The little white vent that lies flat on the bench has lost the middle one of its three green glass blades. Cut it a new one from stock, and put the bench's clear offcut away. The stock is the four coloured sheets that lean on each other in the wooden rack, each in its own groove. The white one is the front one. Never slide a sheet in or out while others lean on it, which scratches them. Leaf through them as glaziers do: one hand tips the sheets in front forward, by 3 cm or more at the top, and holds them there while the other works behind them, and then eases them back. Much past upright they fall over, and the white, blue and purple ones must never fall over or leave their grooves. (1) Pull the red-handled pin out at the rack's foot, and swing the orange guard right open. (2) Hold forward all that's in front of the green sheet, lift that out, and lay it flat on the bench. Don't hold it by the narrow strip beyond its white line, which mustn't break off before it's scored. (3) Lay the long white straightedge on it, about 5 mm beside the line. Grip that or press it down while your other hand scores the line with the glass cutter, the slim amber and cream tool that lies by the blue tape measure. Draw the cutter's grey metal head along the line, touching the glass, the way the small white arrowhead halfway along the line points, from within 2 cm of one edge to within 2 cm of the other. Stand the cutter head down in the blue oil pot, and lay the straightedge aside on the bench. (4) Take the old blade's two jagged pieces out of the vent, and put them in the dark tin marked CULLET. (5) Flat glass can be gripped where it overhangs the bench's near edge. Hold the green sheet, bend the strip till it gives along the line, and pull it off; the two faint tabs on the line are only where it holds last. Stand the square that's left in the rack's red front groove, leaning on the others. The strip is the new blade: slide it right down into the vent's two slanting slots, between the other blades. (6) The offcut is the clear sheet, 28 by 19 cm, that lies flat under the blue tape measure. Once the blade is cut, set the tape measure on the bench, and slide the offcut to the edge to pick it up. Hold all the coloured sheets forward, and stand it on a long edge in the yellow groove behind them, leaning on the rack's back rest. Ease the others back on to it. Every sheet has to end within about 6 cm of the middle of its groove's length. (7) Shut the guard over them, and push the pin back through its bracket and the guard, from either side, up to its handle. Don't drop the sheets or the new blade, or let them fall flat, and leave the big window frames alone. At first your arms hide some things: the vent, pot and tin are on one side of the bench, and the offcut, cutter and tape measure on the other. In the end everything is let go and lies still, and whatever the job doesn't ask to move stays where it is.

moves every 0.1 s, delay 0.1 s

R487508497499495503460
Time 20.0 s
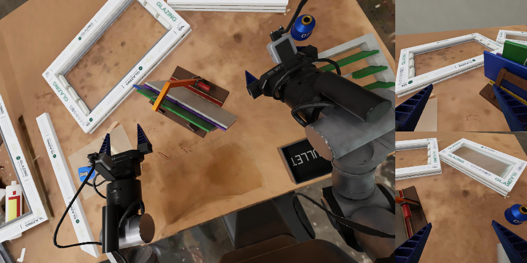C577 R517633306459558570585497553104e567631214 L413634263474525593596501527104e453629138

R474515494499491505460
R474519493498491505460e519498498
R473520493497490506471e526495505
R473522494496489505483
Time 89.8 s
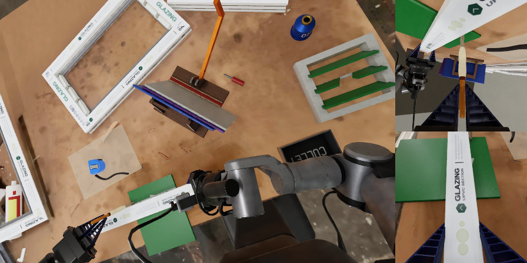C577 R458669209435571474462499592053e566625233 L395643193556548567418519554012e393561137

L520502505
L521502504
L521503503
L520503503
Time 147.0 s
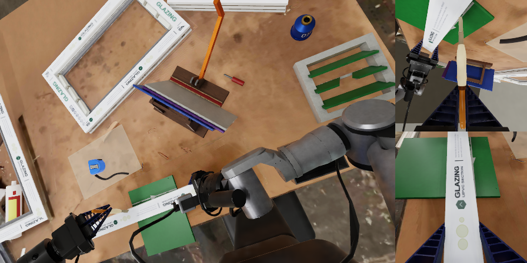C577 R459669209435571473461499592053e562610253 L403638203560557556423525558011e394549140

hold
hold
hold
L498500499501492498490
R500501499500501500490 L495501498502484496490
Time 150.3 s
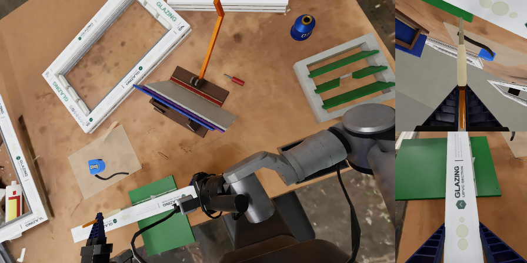C577 R460669208434571475464500593053e563612251 L391641196484541590417544465011e395551135

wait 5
L500505500
L501509500
L500510500
L499508501
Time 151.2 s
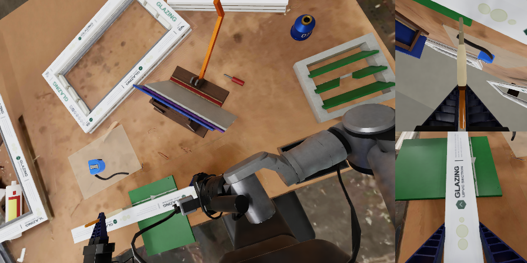C577 R460669207434571475464500593053e563612251 L391643196483541590418544465011e395552134

L499507501500501500490
L500505501
L500505502
L500506502
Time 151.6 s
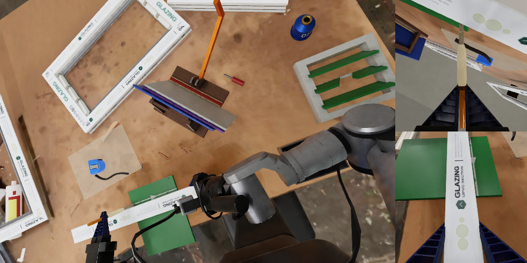C577 R460669207434571475464500593053e563612251 L391646196484542590418544465011e395555133

L500505501
L500502501
hold
hold
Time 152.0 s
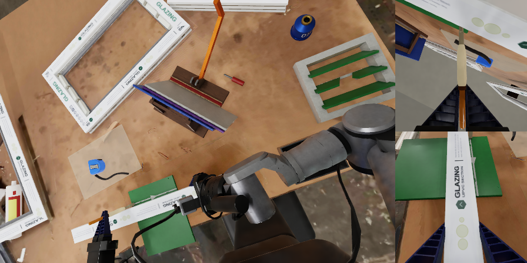C577 R460669207434571475464500593053e563612251 L391647196484541590417544465011e395556133

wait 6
L504502501
L507502503
L509502503
L510502503
L510502503
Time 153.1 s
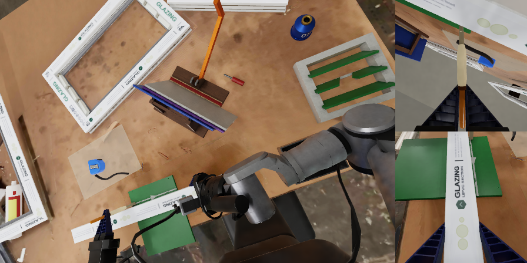C577 R460669207434571475464500593053e563612251 L393647197484540590417543465011e395557133

L509502503
L508502502
L508502502
L509502502
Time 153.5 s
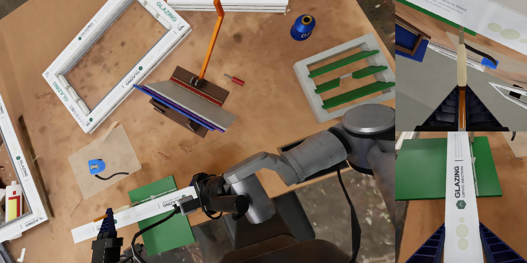C577 R460669207434571475464500593053e563612251 L395647198484541590417543465011e395557133

L509502502
L506502501
L503502500
L501502499
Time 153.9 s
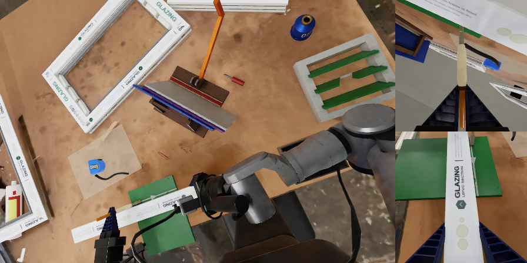C577 R460669207434571475464500593053e563612251 L398647199484541590417544465011e395558132

L501502499
L501502499
L501502499
L501502499
L501502499
L505502501
L508502502
L511502502
L511502502
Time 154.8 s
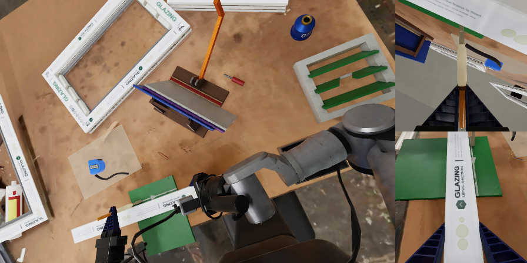C577 R460669207434571475464500593053e563612251 L399647200484540590417543466011e395558132

L512502503
L514502503
L515502504
L515502504
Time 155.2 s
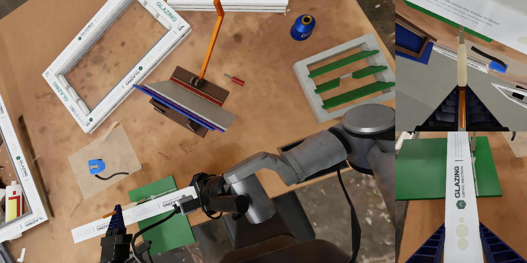C577 R460669207434571475464500593053e563612251 L404647202484540590417543466011e395560132

L514502503
L512502502
L509502501
L505502500
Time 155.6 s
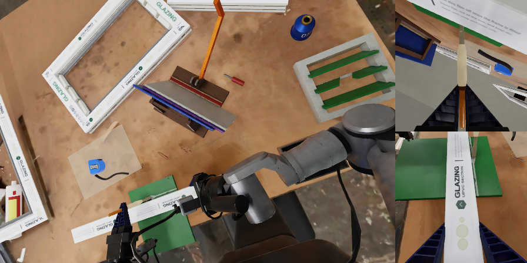C577 R460669207434571475464500593053e563612251 L408647204484540590417544466011e396562131

L505502500
L507502501
L509502501
L508502501
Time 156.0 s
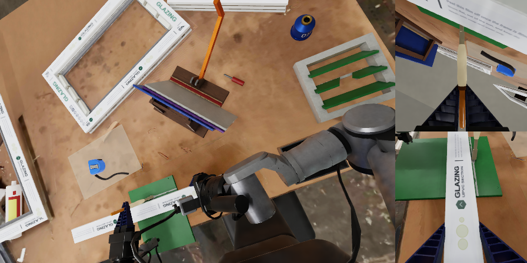C577 R460669207434571475464500593053e563612251 L410647204484540590417544466011e396563131

L504502500
L502502499
L501502499
L501502499
L501502499
L501502499
L501502499
L501502499
L504502500
L507502501
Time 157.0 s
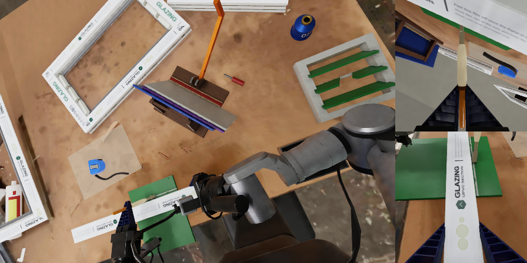C577 R460669207434571475464500593053e563612251 L412647205484540590417544466011e396564131

L509502502
L509502502
L511502502
L512502503
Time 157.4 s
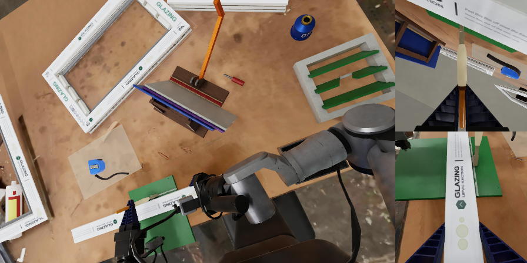C577 R460669207434571475464500593053e563612251 L415647206484540590417543466011e396565130

L514503503
L514503503
L514503503
L514502503
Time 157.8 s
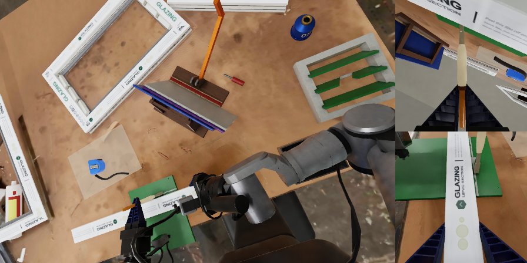C577 R460669207434571475464500593053e563612251 L420647208484540590417543466011e397569129

L514503503
L514503503
L513502503
L512502502
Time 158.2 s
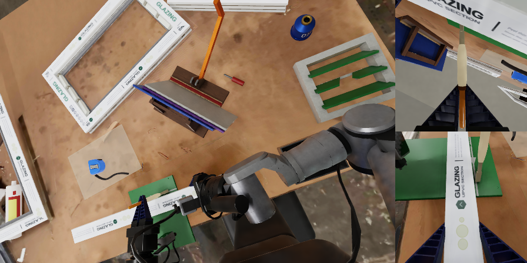C577 R460669207434571475464500593053e563612251 L425647210484540590417544466011e398573128

L509502501
L505503500
L505502500
L506502500
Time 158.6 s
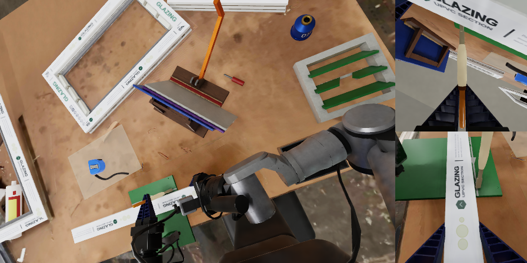C577 R460669207434571475464500593053e563612251 L428647211484540590417544466011e398576128

L507503501
L507502501
L504502500
L501503499
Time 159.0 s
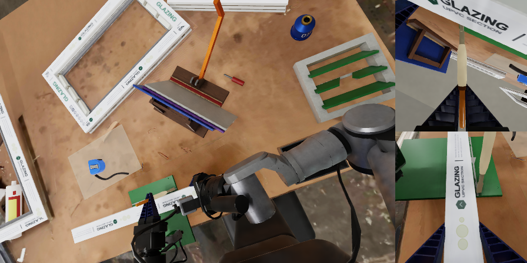C577 R460669207434571475464500593053e563612251 L431647212484540590417544466011e399578127

L500502498
L500502498
L500502498
L500502498
L500502498
L500502499
L501490499
L501477500499501500490
L503477509502507503490
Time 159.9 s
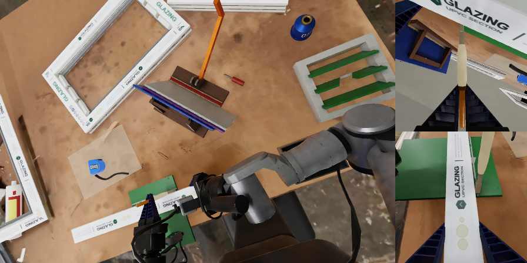C577 R460669207434571475464500593053e563612251 L431645212485542590417544466011e399576128

L505485515505512505490
L505490519507515507490
L505493520507516508490
L505494519506517509490
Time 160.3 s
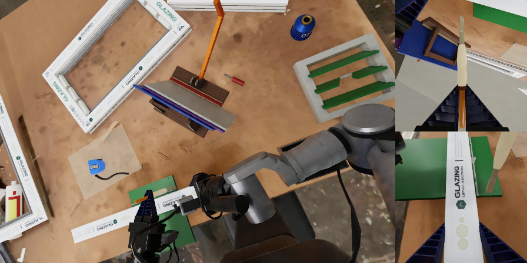C577 R460669207434571475464500593053e563612251 L434639217499536593410540483011e396569131

L504494517505517509490
R500500500500500500523 L504494515504518508490
R500500500500500500523 L505494514504518508490
R505488503501500500519 L505494513504518509490
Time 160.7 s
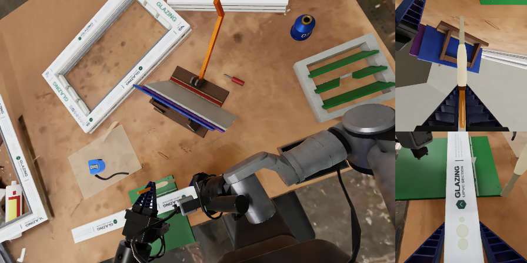C577 R460669207434571474464500593063e564611252 L437638223520531593405531510011e394564135

R508474506 L505494513503518509490
R502468515500499502468 L505494513503518509490
R497469523499498503468 L506494512503518508490
R491473532500498505480 L505495511502516508490
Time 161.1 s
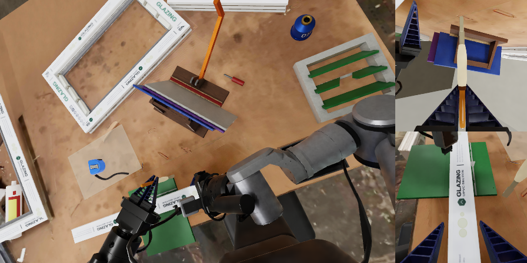C577 R463661210435571473463502593054e565607256 L441636228541532586409520536011e393560139

R489476532501497506500 L504494511502514507490
R490481530501498504500 L505494510502511506490
R490481531500500506500 L505495511502511506490
R490481532499501508500e513490504 L507495511501512506490
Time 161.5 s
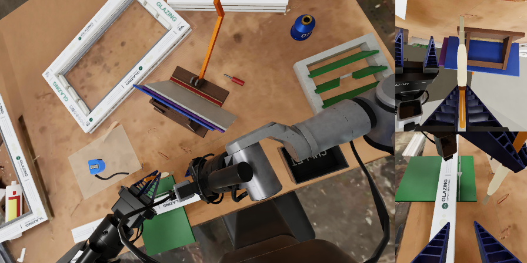C577 R460652220432566469459500591042e568598262 L444635231554535577416512553011e392558142

R492484531499502507500e512493502 L505495512502511506490
R494489519499502504500 L503495508502507503490
R494491516499502503500 L503497507502505502490
R492489515499502504500 L505498507501506503490
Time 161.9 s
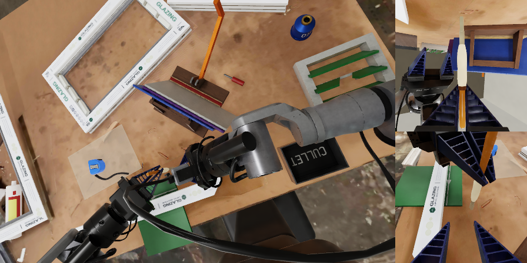C577 R457648229427560468460500592042e571595263 L446634234561538570423507564011e391558144

R493491517500502504500 L504497507501506503490
R494492513500501504500 L503496506502504502490
R495493512500501503500 L503497505501503501490
R495493510 L503498504501503501490
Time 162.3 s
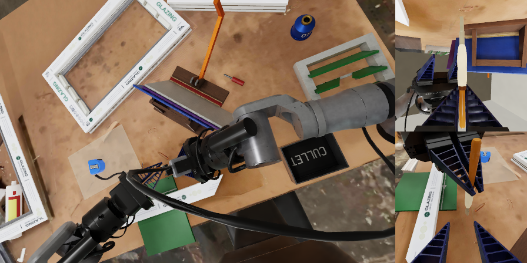C577 R455645233424556468462500592042e572594264 L448633236564540566427504569011e391559146

R495494509500501502500 L501498504501503502490
R495494508 L502498503501503501490
R496495508500501502500 L502498503501503501490
R496494509 L502498503501503501490
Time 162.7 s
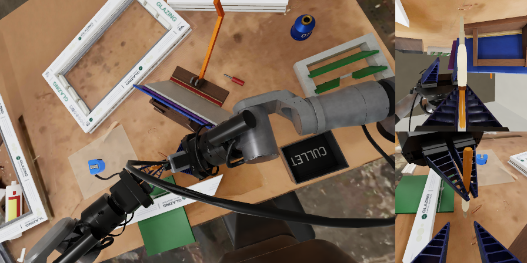C577 R454644235423555468462501593042e572593264 L448633238566541563430502571011e391559148

R497495507 L501498502
R498496505 L501498501
R499497503
R499497503
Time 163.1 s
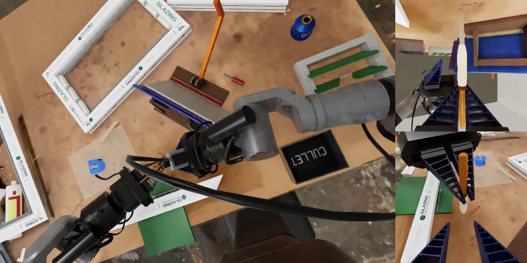C577 R454643236422554468463501593042e572593264 L449633238567541562431501573011e391560148

R498497503
R498497503
R498497503
R498497503
R498497503
R498497503
R499498501
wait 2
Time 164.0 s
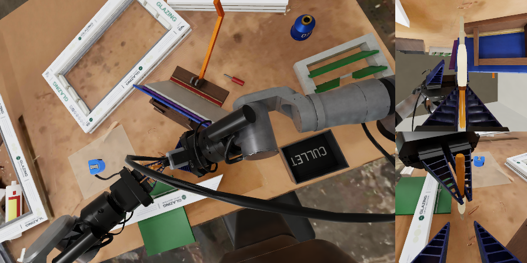C577 R453643237422554469463500593042e571593264 L449633238567541562431501573011e391560148

hold
R492499497
R486499495
R486500495500500501500
R492502497
R494502497
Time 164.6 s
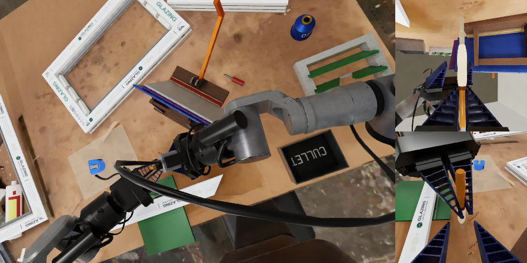C577 R448642235421553469463499593042e568594264 L449633238567541562431501573011e391560148

R493502497
R494502497
R495502498
R495502498
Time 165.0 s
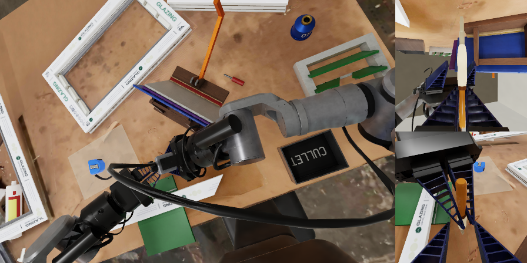C577 R446642234421553469463499593042e565595264 L449633238567541562431501573011e391560148

R495501498
R496502498
R498502499
R500502500
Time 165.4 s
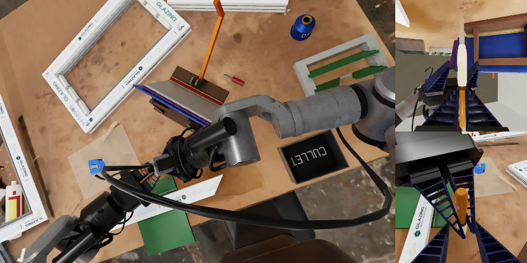C577 R444642233421553469463499593042e563596264 L449633238567541562431501573011e391560148

R501502500500500499460
R501502500500500499460
R500502500500500499473
R500501500500500500490
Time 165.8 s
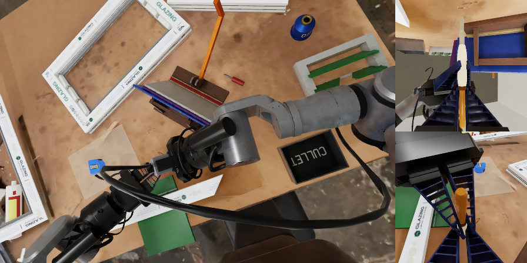C577 R444642233421553469463500593011e563596264 L449633238567541562431501573011e391560148

R501501500500500500490
R501501500500500500490
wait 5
L500500500500500500527
L500500500500500500527
L500500500500500500521
hold
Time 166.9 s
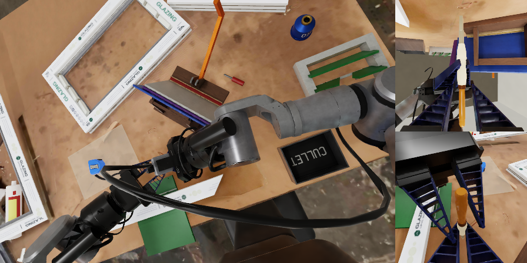C577 R444642233421553469463500593011e563596264 L449633238567541562431501573035e391560148

hold
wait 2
L493500493
L487500488
L483502488
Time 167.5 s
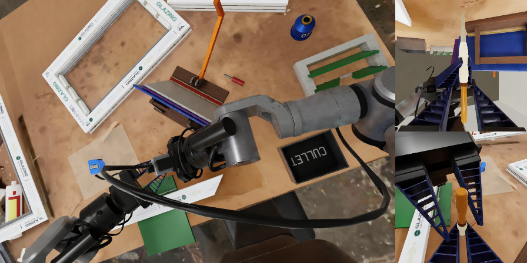C577 R444642233421553469463500593011e563596264 L448632236568540562432501573037e391559148

L489502493
L491502494
L491501493
L491502493
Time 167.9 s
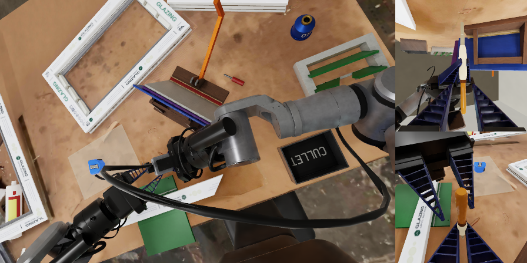C577 R444642233421553469463500593011e563596264 L444632233567540562432501573037e391557146

L492502495
L492502495
L492502495
L492502494
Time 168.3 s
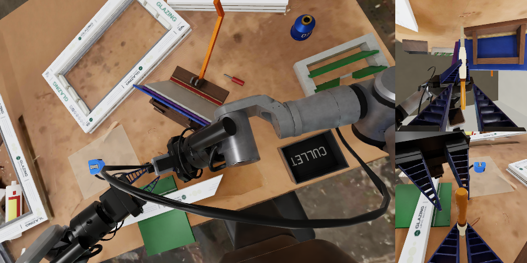C577 R444642233421553469463500593011e563596264 L442632231567540562432501573037e391556145

L494501496
L496501498
L498501499
L498501500
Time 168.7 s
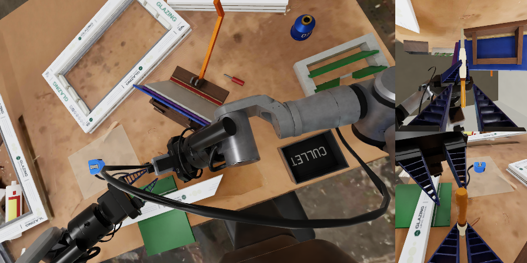C577 R444642233421553469463500593011e563596264 L440633230567541562432501573037e392555145

L498501500
L498501500
L498501500
L498501500
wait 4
R504490510500505503490
R509479520500509506490
R512475523500510507490
R512475522500510507490
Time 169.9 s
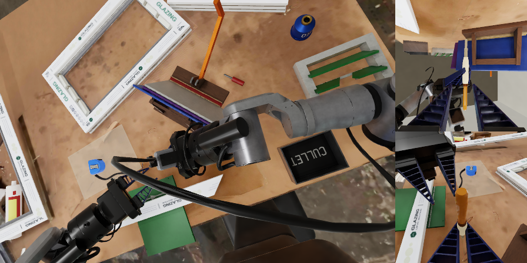C577 R446637239416549476471497596011e569596263 L440633230567541562432501573037e392555145

R513475522499510507490
R513475522499510507490
R514477523498511506490 L504510501499499505500
R515477523497511506490 L509519503499497511500
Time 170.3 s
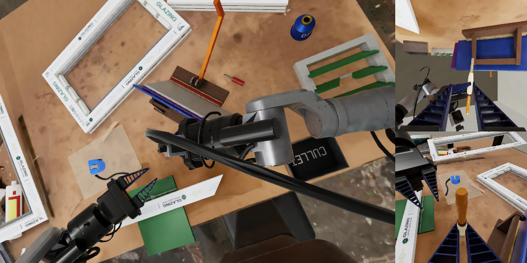C577 R451627249409541489487496599011e579596260 L439634230566542562431500573037e392555145

R516478524498511505490 L514520503499498512500
R518480524497511504490 L512518503497498511500
R519481524496512503490e520504487 L509517504497498511500
R520482525496512503490e518504487 L509516504497498511500
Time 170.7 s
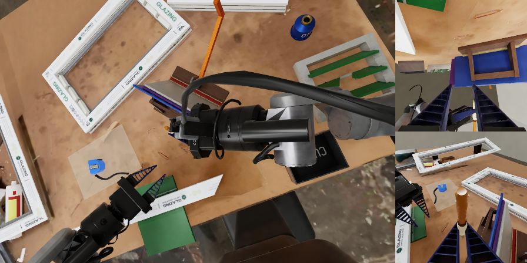C577 R458619259406535503503500600011e588596256 L442643231554555563429490570037e392555145

R521483524496511503490 L507515503496498510500
R523487525495511501490 L504513502495499510500
R523487525495511500490 L502512503495499511500
R514492514497507500490 L503505503497500506500
